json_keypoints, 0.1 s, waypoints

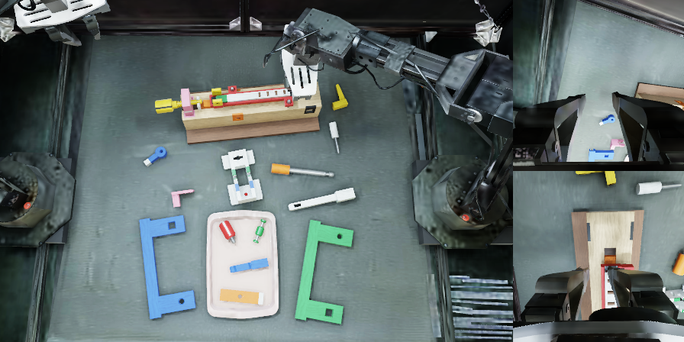R 242 -100 111, 1 1 -100, -100 -9 -1, 20. L 274 298 228, 9 -6 -99, 27 -96 8, 29. Camera -180 -17 993, 25 -1 -97, 1 -100 1
{"right": {"points": [241.2, -101.4, 231.5, 262.2, -98.4, 111.6, 222.1, -102.0, 111.3]}, "left": {"points": [263.3, 305.0, 347.2, 280.5, 274.9, 229.7, 267.3, 321.7, 226.0]}}

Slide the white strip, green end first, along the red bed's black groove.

{"right": {"points": [242.0, -96.2, 227.2, 260.8, -94.4, 107.0, 221.3, -98.4, 107.4]}, "left": {"points": [263.3, 304.4, 347.3, 280.4, 274.0, 229.8, 266.7, 321.8, 226.0]}}
